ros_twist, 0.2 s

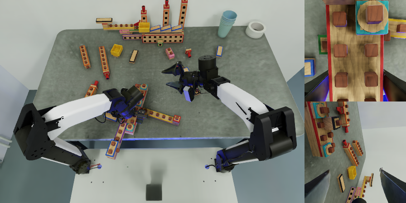R 330 -62 198, 27 90 -35, 21 30 93, 66. L 207 97 68, 20 -6 -98, -26 -97 1, 64. Camera -125 -9 823, 48 1 -88, -1 -100 -1

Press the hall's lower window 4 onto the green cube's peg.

right_twist: {linear: {x: 0.000, y: 0.000, z: 0.000}, angular: {x: 0.00, y: 0.00, z: 0.00}}
right_gripper: {position: 0.066}
left_twist: {linear: {x: 0.001, y: 0.000, z: -0.003}, angular: {x: 0.02, y: 0.00, z: 0.01}}
left_gripper: {position: 0.022}
